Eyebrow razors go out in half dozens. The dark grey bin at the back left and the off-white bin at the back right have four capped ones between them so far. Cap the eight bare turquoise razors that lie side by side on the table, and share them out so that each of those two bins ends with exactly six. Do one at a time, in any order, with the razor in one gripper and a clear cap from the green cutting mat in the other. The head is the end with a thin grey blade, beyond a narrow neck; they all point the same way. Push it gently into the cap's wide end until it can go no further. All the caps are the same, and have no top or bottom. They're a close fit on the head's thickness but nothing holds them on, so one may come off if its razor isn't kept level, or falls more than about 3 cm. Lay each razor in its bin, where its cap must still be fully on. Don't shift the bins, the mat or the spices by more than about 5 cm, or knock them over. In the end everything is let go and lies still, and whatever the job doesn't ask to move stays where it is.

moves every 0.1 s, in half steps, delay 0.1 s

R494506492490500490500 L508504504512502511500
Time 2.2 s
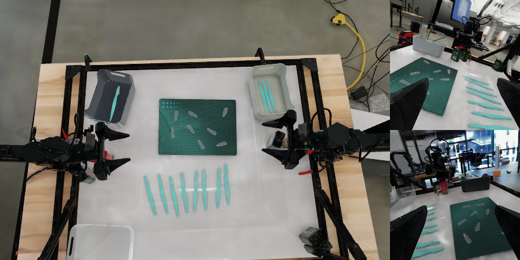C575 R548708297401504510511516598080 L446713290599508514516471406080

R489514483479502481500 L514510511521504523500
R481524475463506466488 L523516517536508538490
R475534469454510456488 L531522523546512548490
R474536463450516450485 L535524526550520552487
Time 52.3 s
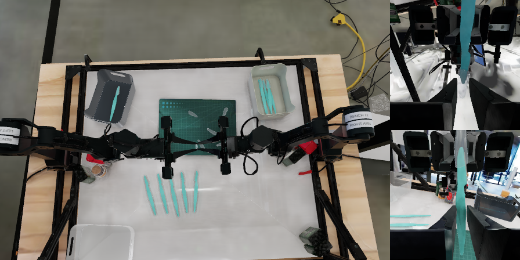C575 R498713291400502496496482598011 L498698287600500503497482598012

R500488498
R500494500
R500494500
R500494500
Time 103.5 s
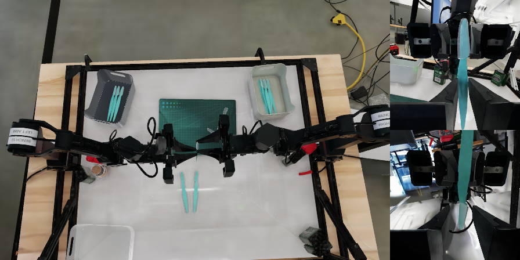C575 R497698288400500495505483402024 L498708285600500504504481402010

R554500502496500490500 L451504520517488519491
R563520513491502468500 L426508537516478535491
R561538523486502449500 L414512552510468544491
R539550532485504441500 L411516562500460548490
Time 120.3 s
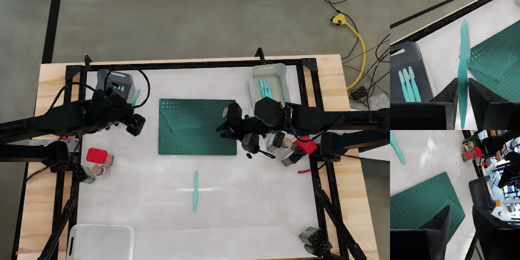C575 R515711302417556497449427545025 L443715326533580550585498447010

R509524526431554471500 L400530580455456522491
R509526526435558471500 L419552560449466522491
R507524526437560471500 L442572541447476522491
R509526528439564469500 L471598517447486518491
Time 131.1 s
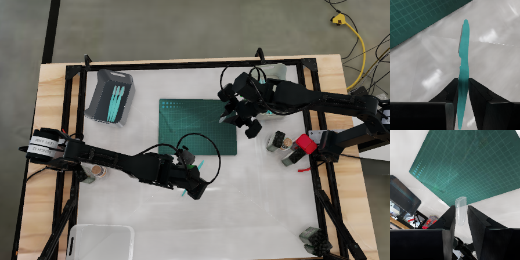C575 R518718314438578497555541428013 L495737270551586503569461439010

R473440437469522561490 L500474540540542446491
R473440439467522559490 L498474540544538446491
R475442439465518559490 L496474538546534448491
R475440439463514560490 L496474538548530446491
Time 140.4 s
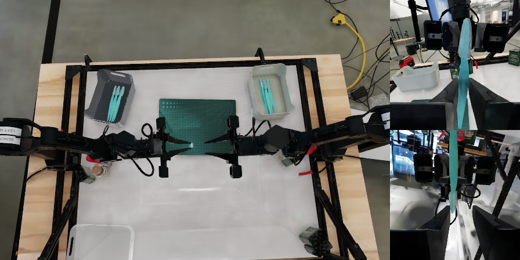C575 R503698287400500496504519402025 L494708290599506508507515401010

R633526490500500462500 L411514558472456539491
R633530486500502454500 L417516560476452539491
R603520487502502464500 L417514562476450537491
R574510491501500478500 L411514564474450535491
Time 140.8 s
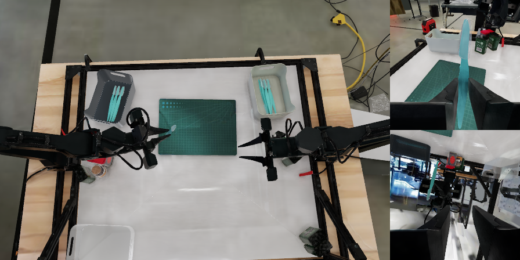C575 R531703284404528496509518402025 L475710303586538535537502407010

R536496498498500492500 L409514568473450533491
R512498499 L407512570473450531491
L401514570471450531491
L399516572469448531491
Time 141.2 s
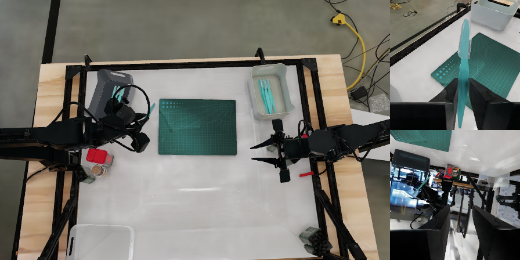C575 R538704284406534495511517402025 L456713316558563551567498426010

L395520573465450530491
L393524575461452528491
L393526575459456524491
L395532571455460522491
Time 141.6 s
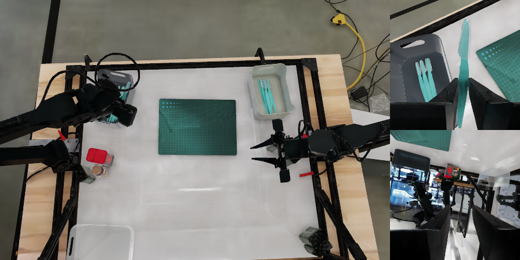C575 R538703284406534496511517402025 L434716332526584547589498455010

L413550558451468522491
L434570543447474522491
L465600516445484520491
L488618501447492516491
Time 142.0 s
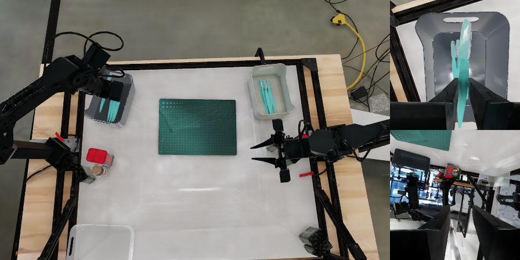C575 R538703284406534495511517402025 L419725342506597523597500475010

L500602496468498509491
L500578498488500501491
L500548498
L498528496
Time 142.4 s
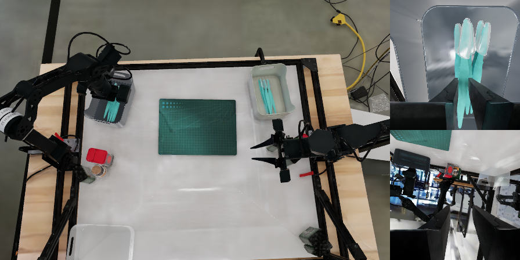C575 R538703284406534495511517402025 L418745342499600500598501479010

L500514498
L500510498
L500504500
hold
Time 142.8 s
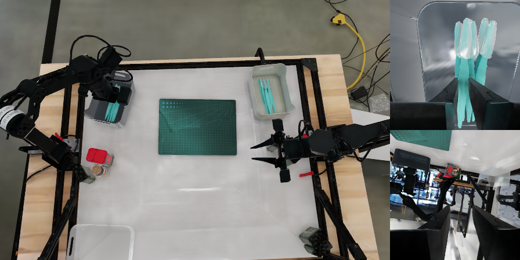C575 R538703284406534496511517402025 L418749342499600499598501479010

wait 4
L500500498498500500514
L500502500498500502511
L500498500500500502509
hold
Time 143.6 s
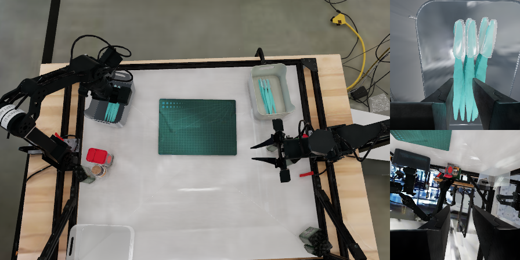C575 R538703284406534496511517402025 L418749342499600498598501479020

L500474500
L500452500
L500418502
L498398498
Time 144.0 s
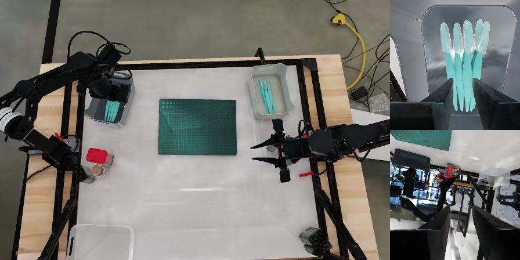C575 R538703284406534496511517402025 L418744342499600498598501478021

L513390487
L527396473
L531426469
L529456471
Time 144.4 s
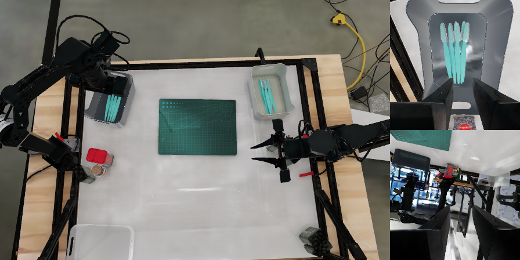C575 R538703284406534496511517402025 L421722339499600499598501478021

L517482485
L506494494
hold
hold
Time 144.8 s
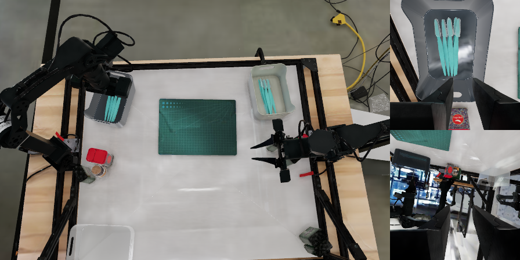C575 R538703284406534496511517402025 L424718336499600499598501479021

hold
hold
hold
hold
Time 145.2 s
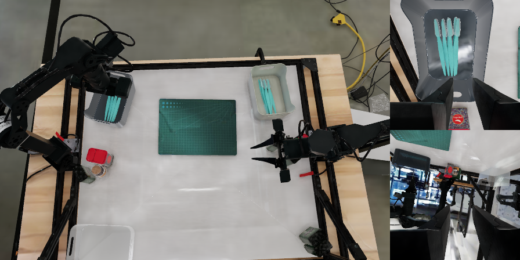C575 R538703284406534496511517402025 L424718336498600499598501479021

hold
hold
hold
hold
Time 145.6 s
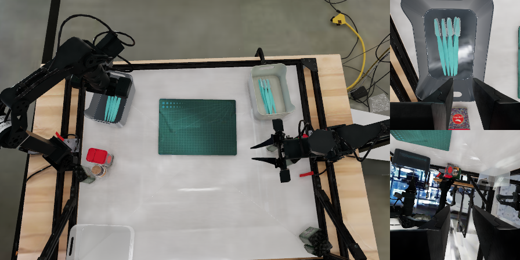C575 R538703284406534496511517402025 L424718336498600499598501479021

hold
hold
hold
hold
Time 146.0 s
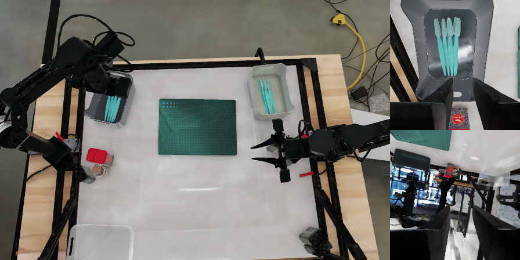C575 R538703284406534496511517402025 L424718336498600499598501479021

done
